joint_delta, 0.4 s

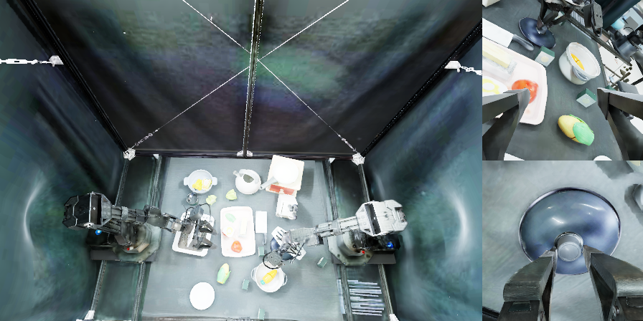R joints 5 3 40 0 46 -39, -23 -180 36, 1 0 -100, 70 71 0, 25. L joints 12 -13 69 37 -43 -59, -20 121 137, -22 -91 -33, -81 -2 59, 64. Camera -227 52 1259, 45 -3 -89, 1 -100 3

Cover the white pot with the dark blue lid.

R500489494500516500491 L500500500500500500501
